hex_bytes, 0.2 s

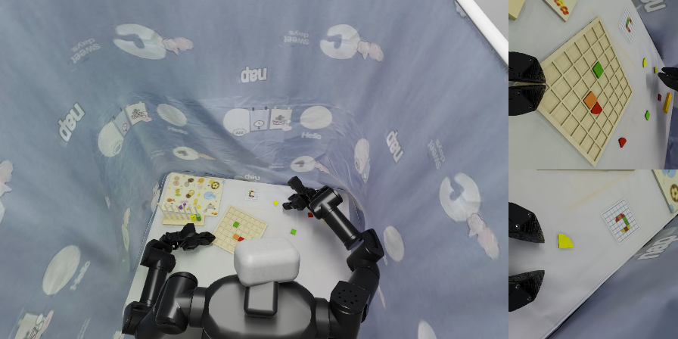R 182 1392 660, -39 85 36, 68 0 73, 37. L -185 1423 479, 74 61 28, 35 1 -94, 0. Camera 1438, 1 85 52, 100 -1 0

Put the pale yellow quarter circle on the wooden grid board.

7C28DD7F27DE7F082C97B800800800800800800FFF
